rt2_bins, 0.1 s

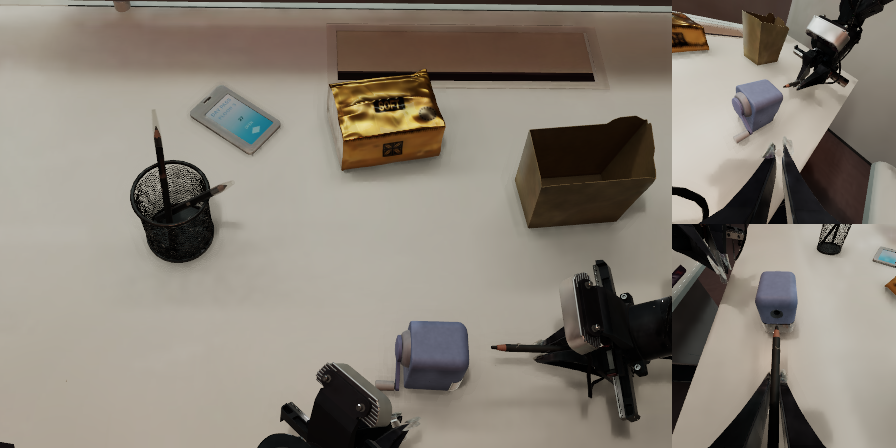R 349 -239 54, -4 79 -61, 100 5 -1, 7. L 249 -73 76, 58 -73 -37, -65 -68 32, 9. Camera 27 4 866, 50 0 -87, 5 -100 3

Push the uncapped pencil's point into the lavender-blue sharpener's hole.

0 128 128 128 128 128 128 255 126 128 121 142 117 114 255
